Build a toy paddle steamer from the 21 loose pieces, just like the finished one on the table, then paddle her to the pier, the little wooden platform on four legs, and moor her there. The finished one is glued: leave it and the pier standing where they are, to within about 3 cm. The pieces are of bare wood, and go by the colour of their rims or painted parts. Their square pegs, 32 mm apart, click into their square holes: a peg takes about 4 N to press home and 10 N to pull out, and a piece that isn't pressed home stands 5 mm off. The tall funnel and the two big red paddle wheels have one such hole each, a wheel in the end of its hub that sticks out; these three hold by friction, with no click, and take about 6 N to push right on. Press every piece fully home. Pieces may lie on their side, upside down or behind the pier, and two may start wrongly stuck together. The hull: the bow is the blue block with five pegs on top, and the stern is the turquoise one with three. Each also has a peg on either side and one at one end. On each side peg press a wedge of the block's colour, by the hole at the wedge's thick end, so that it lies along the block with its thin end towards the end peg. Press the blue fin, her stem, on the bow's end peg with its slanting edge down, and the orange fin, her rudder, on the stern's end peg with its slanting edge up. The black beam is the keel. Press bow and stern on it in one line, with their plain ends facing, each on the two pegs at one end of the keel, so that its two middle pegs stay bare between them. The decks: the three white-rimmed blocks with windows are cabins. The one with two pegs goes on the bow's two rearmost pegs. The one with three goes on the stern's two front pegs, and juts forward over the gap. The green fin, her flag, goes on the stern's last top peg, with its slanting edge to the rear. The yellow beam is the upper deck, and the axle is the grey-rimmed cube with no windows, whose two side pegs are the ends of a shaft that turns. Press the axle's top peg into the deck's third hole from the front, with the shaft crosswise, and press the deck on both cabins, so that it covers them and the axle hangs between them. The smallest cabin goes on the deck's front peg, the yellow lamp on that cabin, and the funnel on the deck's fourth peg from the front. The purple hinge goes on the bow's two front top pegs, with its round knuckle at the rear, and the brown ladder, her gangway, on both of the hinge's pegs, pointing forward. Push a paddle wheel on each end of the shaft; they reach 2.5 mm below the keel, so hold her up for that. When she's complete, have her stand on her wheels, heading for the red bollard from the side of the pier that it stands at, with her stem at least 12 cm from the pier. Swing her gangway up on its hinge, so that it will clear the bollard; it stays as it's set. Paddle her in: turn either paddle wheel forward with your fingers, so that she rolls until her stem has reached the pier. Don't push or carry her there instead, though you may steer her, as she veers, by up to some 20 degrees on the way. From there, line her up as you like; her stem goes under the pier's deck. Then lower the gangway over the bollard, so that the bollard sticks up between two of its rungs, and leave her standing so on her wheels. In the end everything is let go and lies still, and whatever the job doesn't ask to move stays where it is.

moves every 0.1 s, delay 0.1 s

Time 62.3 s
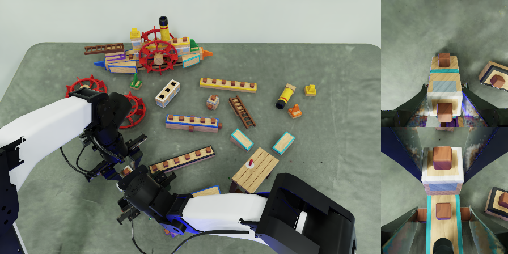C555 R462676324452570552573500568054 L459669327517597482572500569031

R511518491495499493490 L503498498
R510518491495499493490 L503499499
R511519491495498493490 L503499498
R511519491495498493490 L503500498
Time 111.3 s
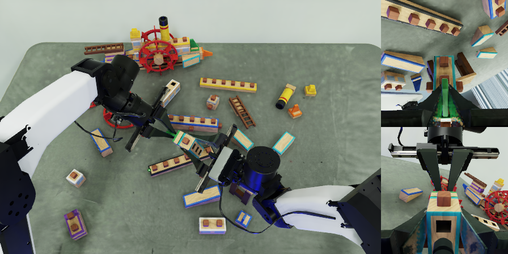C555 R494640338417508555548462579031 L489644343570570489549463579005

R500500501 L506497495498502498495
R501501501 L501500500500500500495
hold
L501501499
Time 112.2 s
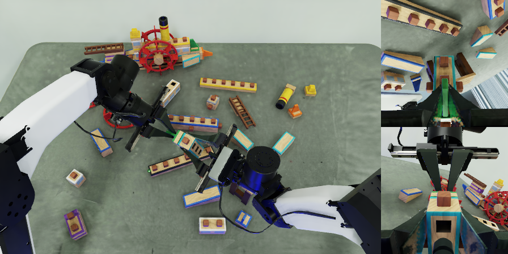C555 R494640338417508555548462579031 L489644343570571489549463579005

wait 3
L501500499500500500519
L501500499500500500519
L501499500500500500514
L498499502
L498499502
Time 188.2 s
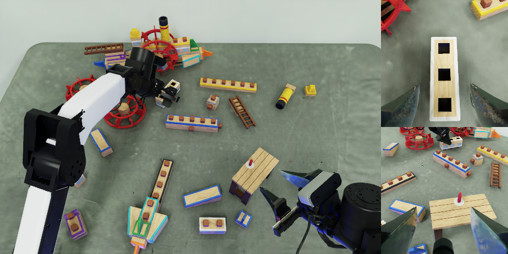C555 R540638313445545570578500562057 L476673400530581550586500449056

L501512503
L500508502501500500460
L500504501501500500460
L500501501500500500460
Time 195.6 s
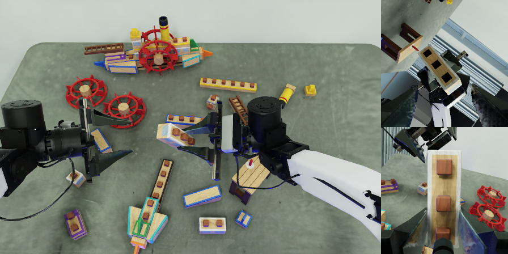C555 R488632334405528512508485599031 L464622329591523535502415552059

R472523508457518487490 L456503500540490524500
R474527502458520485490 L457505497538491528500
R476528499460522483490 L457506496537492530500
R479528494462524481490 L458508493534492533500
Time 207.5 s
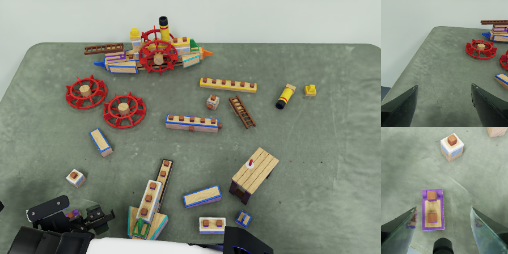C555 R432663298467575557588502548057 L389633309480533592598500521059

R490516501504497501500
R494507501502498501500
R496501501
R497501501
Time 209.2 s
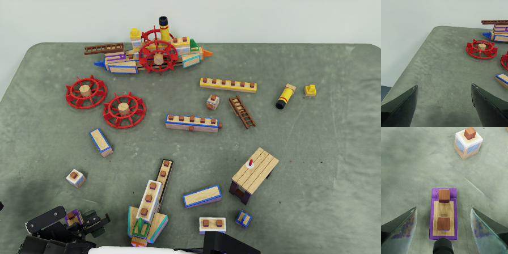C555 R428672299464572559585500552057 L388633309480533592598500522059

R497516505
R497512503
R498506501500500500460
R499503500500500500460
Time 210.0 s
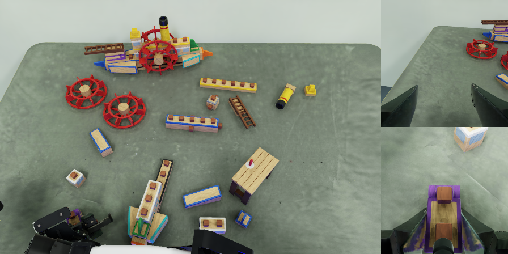C555 R428678301465572560586499552031 L388633309480533592598500522059

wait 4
R504487502499499499490
R509473505499499498490
R516469522497495495490
R520472538495491492490
R529484556493488489490 L513501507500506500500
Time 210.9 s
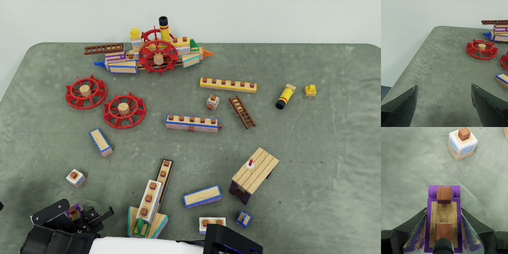C555 R432670307466576556583496556031 L388633309480533592598500522059

R534492560492484487490 L526501515500512500500
R537491557491481490490 L540501520500517500500
R539488553491479492490 L547501521500519501500
R541485550492478496490 L554500518501521501500
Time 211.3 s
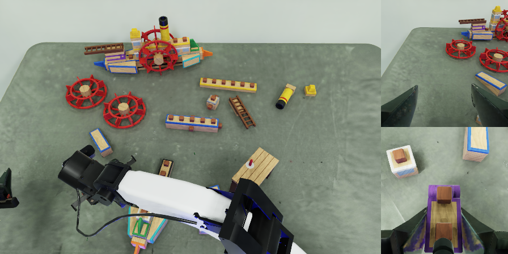C555 R447668331469586540570492571031 L403633316500533594600500500059

R544484547492478498490 L557500514501522500500
R547486544493477501490 L559499508501522500500
R549489541494477503490 L560498504501522500500
R551493538495477506490 L561498497502522499500
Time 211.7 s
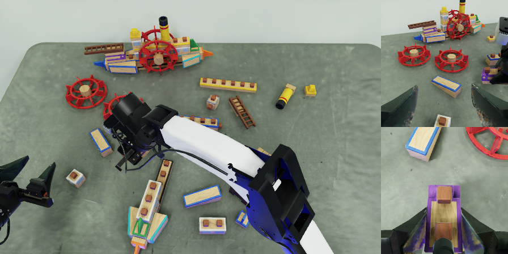C555 R465664351463590523552499586031 L426632320530532590595500469059

R553496535496477508490 L560498493502522499500
R555495532499477511490 L554497488502520499500
R556493530501478514490 L549496486502518499500
R554490525504480516490 L539497485501514498500
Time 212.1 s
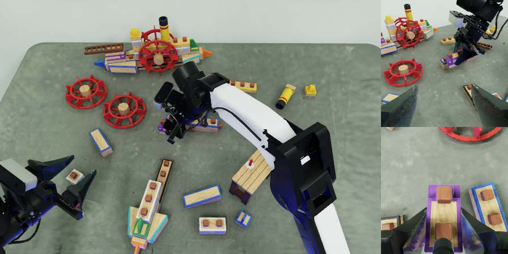C555 R488665366450586510530507595031 L448631316555530578582500443059

R553487523506482518490 L531498486501511498500
R542490516507485516490 L516499492501506499500
R531492510507488514490 L505500498
R514503503504492510490
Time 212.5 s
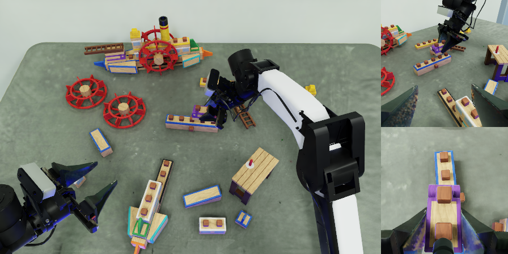C555 R506663375436577507516504599031 L456631312563528572575500434059

R503509500503494507490
R497506499501496505490
R497499499500498504490
R496494499500498504490
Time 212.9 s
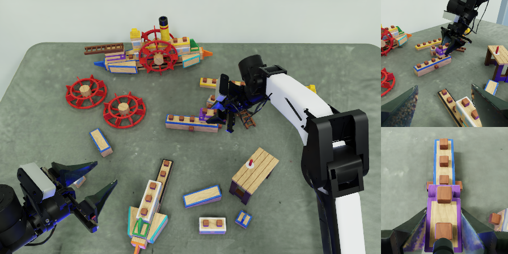C555 R509667375433574506511502599031 L456631312563528572575500434059

R496494499500498504490
R496494498500499504490
R496496497499499504490
R497496499
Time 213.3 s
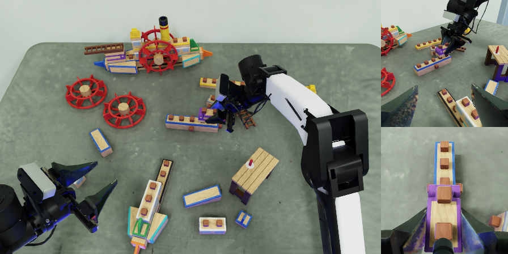C555 R509667375431573505510503599031 L456631312563528572576500434059

R498495500
R500497500
hold
hold
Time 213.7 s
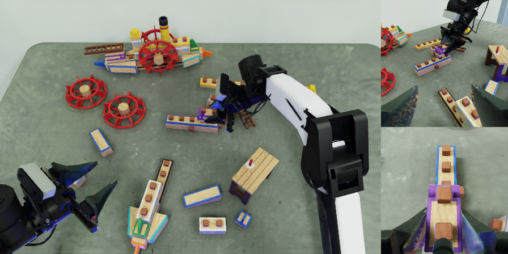C555 R508666375430571505509503600031 L456631312563528572576500434059

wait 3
R499501500502500500490
R498502501504499500490
R498503502503499500490
R499504502
R500503501
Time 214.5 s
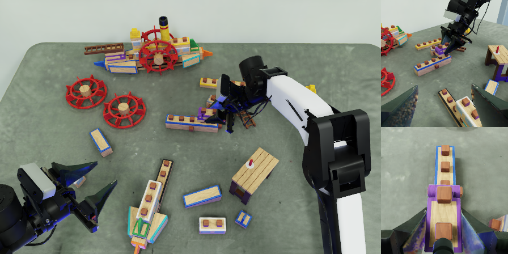C555 R508666375430571506509500600031 L456631312563528572576500434059

R499503501
R499503500
R499503500
R500504500
R499503500
R500503500
R500503501
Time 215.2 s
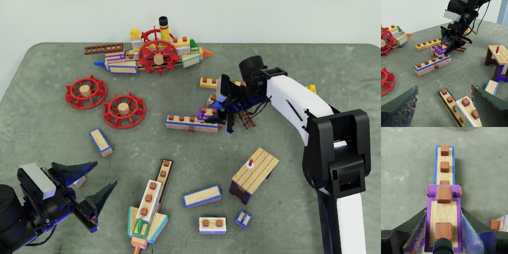C555 R508666375430571506509500600031 L456631312563528572576500435059

R500503500
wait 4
R500502501
R500503500
R500504500
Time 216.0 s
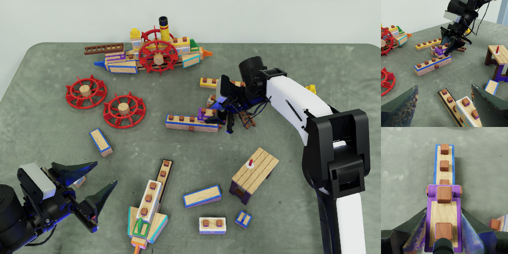C555 R508667375430571506509500600031 L456631312563528572576500435059

R500504500
R500504500
R500504500
R502509499499500498490
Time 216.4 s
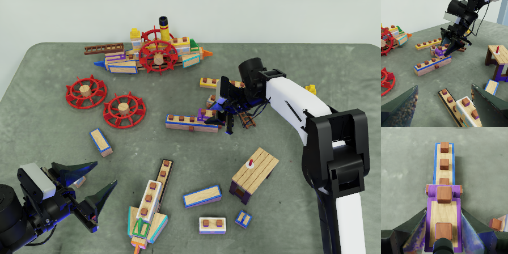C555 R508668375430571507509500600031 L456631312563528572576500435059

R504514497498501497490
R507521495496501495490
R510528492494502492490
R510531491493502491490
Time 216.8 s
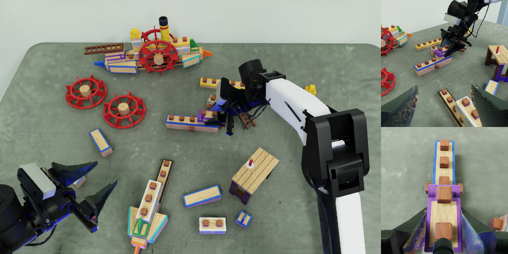C555 R508669375430571507509499600031 L456631312563528572576500435059

R511533491493502491490
R511532492493502491490
R511529492494502491490
R506512497498501495490
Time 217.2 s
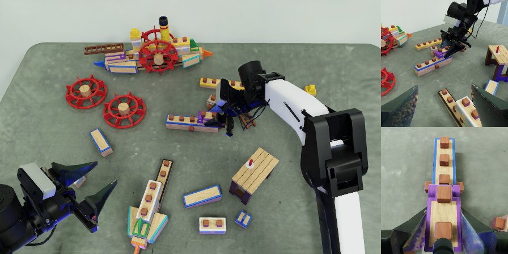C555 R508670375429571506509500600031 L456631312563528572576500435059

R500496502502500500490
hold
hold
R501502500
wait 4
R501501500500501499521
R501501500500501499521
R500501500500500499518
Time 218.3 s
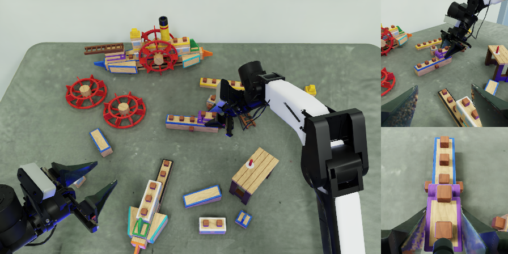C555 R509671375431572507509499600048 L456631312563528572576500435059

R498496500
R498497499
R499499498
R499499498
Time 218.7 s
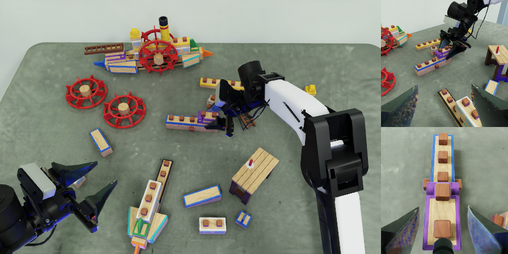C555 R509671376431572507509499600051 L456631312563528572576500435059

R503482498
R507466499
R509449500502502501500
R512443501503504500500
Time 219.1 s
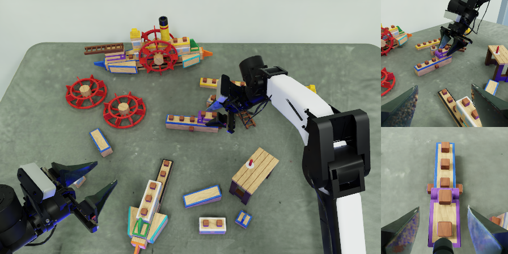C555 R510661375431572507509499600051 L456631312563528572576500435059

R516460507501513497507
R520479512499522494507
R528499520498535493500
R533506527499543494500
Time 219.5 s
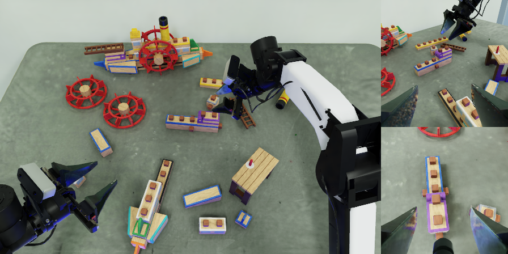C555 R516652377438576521531498595057 L456631312563528572576500435059

R537504529502547499500
R539500528504548502500
R538498524506546506500
R536497520508543508500
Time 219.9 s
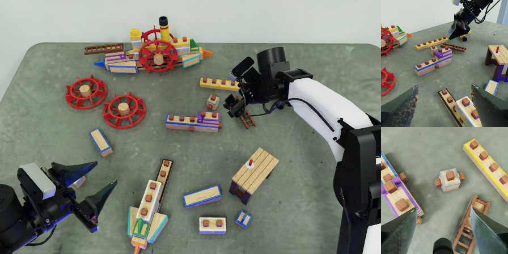C555 R529656384460577551577497564057 L456631312563528572576500435059

R528508515507532507500
R520517512505523505500
R511524510503513502500
R506528510502507501500
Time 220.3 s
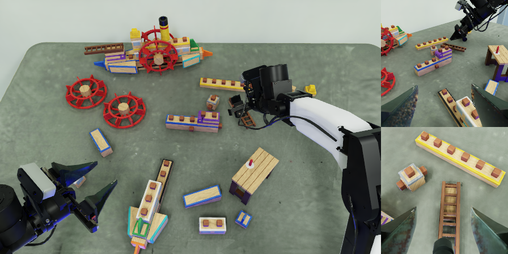C555 R536662386472573563592500540057 L456631312563528572576500435059

R503516507502503500500
R502503506503502500500
R502494506504502500500
R503495505503502500500
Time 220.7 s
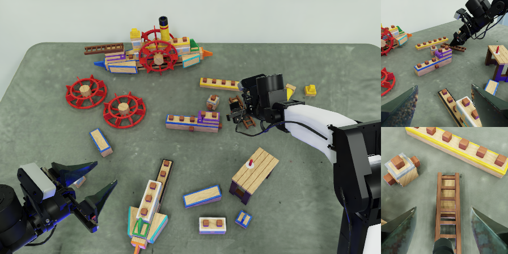C555 R536669388473573563593501538057 L456631312563528572576500435059

R503496504
R503496504
R503496504
R502497503
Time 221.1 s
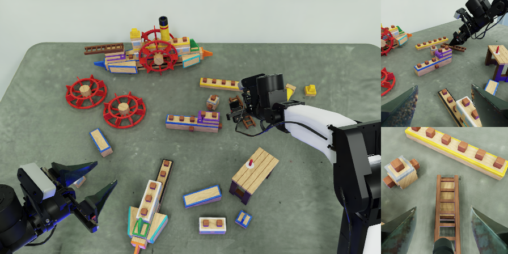C555 R536668388474572564593500537057 L456631312563528572576500435059

R501498501
hold
hold
hold
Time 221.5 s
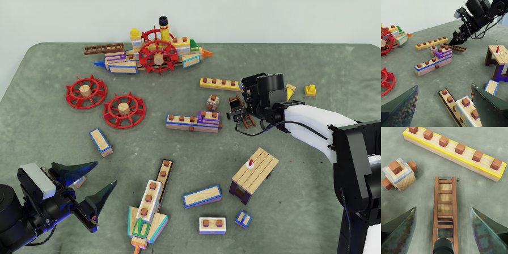C555 R537668388475572565593500536057 L456631312563528572576500435059

hold
R500508503
R500516507
R499524508
R499527506
R498520505
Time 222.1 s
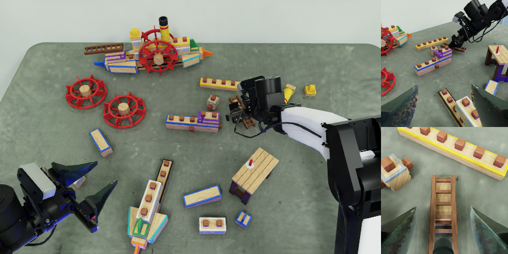C555 R537675391475571565593500536057 L456631312563528572576500435059

R498514504
R499507502500500500460
R499505501500500500460
R499504500499500500460
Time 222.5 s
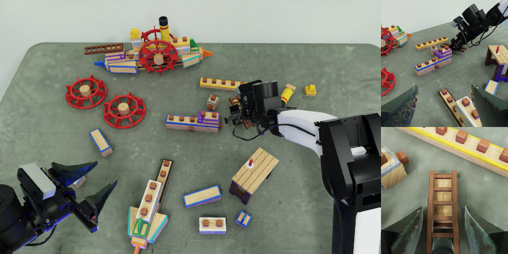C555 R536677392475571566593500536031 L456631312563528572576500435059

R499504500499500500470
R499504499499500500470
R500505498499500500470
R500504499
R499503499
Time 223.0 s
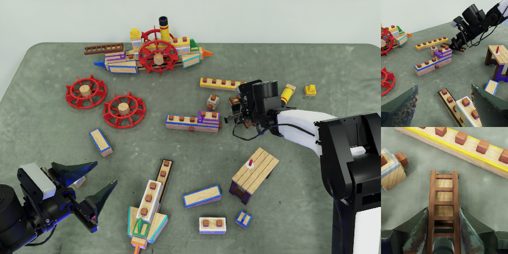C555 R536677392475571566593500536031 L456631312563528572576500435059

R499503499
R500503499
R501503498
R500503498
R500503498
R501503498
R501503499
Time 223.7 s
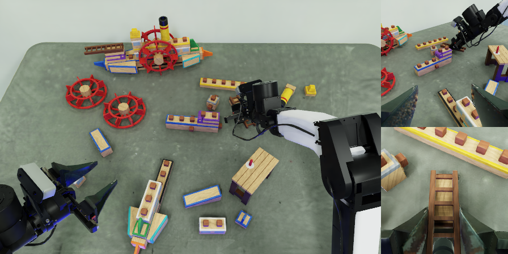C555 R536677392475571566593500536031 L456631312563528572576500435059

R500502499
R500502498
R500502499
R500502499
R500502499
R501502499
R501502499
R500502499
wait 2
R500486498
R501470497
R497457496499494498490
R491446501502489498490
R479450501503477497490
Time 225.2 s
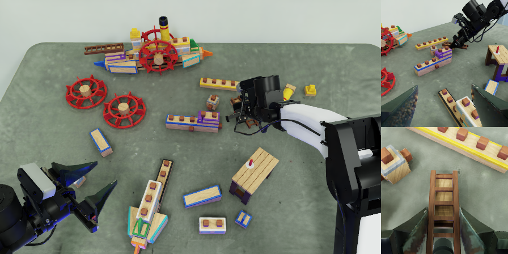C555 R536670389474576560592500540031 L456631312563528572576500435059

R472462497501468496490
R467470490500460496490
R466474485500456497490
R467470479502455501490
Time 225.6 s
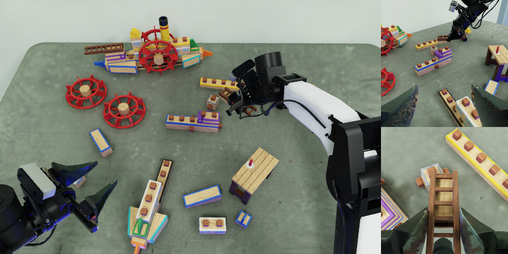C555 R526661387455579541566499575031 L456631312563528572576500435059

R468465475503455505490
R472466475505460508490
R476471475505465510490
R484488483504476509490
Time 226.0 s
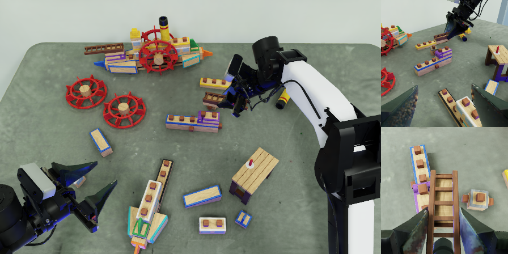C555 R517653379438577516527502596031 L456631312563528572576500435059

R490501491503485507490
R495509499504493504490
R496509502504497504490
R496498505505499504490
